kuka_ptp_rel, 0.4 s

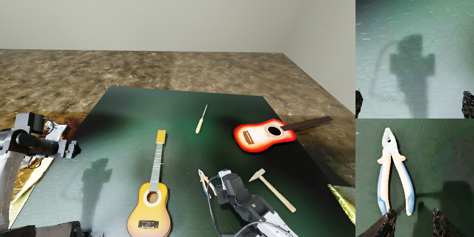R joints 31 43 29 -39 10 12, 207 -276 101, 59 13 -79, 25 -97 2, 36. L joints 12 77 98 -84 6 10, 272 401 301, 46 -1 -89, 0 -100 1, 94. Camera -77 -66 857, 70 1 -71, 2 -100 1

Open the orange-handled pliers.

R: PTP_REL {A1 16.50, A2 8.55, A3 -13.40, A4 23.05, A5 12.11, A6 8.03}
R: GRIP(34.9)
